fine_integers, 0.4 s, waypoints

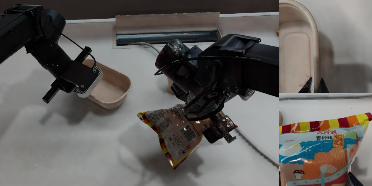R 326 -121 128, 37 -17 -91, -84 -48 -25, 69. L 463 145 66, -1 -42 -91, -75 60 -27, 7. Camera -40 34 626, 66 -4 -75, -6 -100 0
32647,-12061,12839,-25827,15815,-6439,6891,46324,14534,6581,11963,-26343,5756,666

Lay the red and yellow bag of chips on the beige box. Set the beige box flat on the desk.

35343,-17707,14927,-28381,6196,-5838,6428,46184,14482,7276,11952,-26286,5825,216
